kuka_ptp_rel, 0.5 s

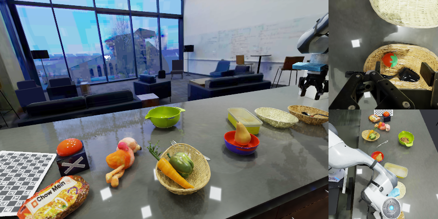R joints -10 19 -32 -102 15 116 51, 494 -388 153, 0 5 -100, 98 -17 -1, 69. Camera 2 608 421, 88 -31 -35, -35 -93 -5

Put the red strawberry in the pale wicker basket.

PTP_REL {A1 -3.22, A2 3.78, A3 2.32, A4 -2.16, A5 0.11, A6 6.81, A7 -23.98}
GRIP(62.9)
